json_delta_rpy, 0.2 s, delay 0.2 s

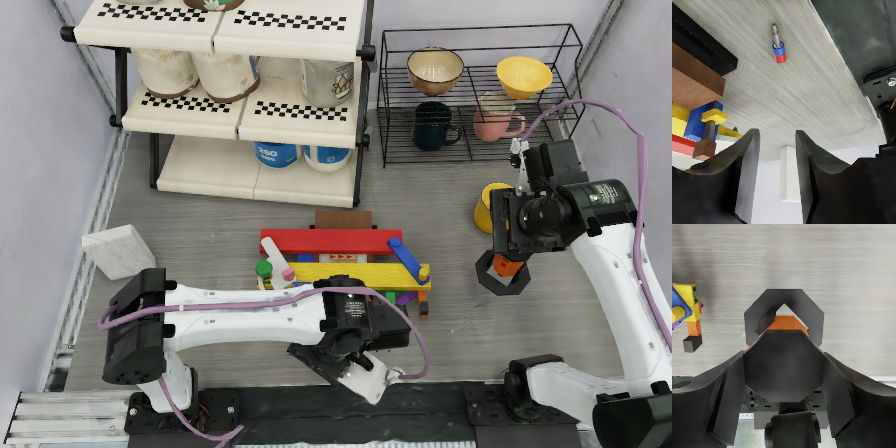R 216 -281 222, 47 -1 -88, 1 -100 2, 58. L 82 76 133, 12 14 -98, -82 57 -2, 29. Camera -193 21 953, 53 0 -85, -2 -100 -1

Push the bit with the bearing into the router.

{"right": {"position": {"x": 1.2, "y": 1.6, "z": 0.9}, "grip": 0.17}, "left": {"position": {"x": 0.0, "y": -0.1, "z": -13.2}, "rotation": {"roll": -0.6, "pitch": -0.1, "yaw": -0.1}, "grip": 0.27}}
